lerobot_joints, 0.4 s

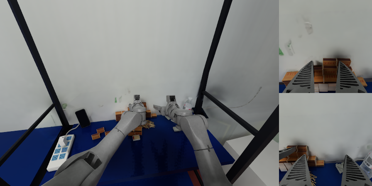R joints -41 -1 -9 -112 6 -57 -7, 732 -144 194, 89 8 -44, 9 -100 0, 119. L joints 21 0 32 -75 -34 30 45, 797 59 156, 89 10 -44, 12 -99 0, 78. Base. Camera 54 25 685, 87 0 -49, 1 -100 1
{"right_j1.pos": -40.8, "right_j2.pos": -0.9, "right_j3.pos": -8.7, "right_j4.pos": -111.7, "right_j5.pos": 6.3, "right_j6.pos": -56.6, "right_j7.pos": -7.2, "right_grip.pos": 99, "left_j1.pos": 21.1, "left_j2.pos": 0.2, "left_j3.pos": 32.3, "left_j4.pos": -75.2, "left_j5.pos": -33.8, "left_j6.pos": 29.5, "left_j7.pos": 44.7, "left_grip.pos": 65, "forward.pos": 0.0, "left.pos": 0.0, "turn_left.pos": 0.0}

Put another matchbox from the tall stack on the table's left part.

{"right_j1.pos": -40.8, "right_j2.pos": -0.9, "right_j3.pos": -8.7, "right_j4.pos": -111.7, "right_j5.pos": 6.3, "right_j6.pos": -56.6, "right_j7.pos": -7.2, "right_grip.pos": 99, "left_j1.pos": 20.6, "left_j2.pos": -0.9, "left_j3.pos": 31.5, "left_j4.pos": -73.2, "left_j5.pos": -31.8, "left_j6.pos": 28.6, "left_j7.pos": 43.1, "left_grip.pos": 67, "forward.pos": -0.2, "left.pos": 0.1, "turn_left.pos": 0.0}
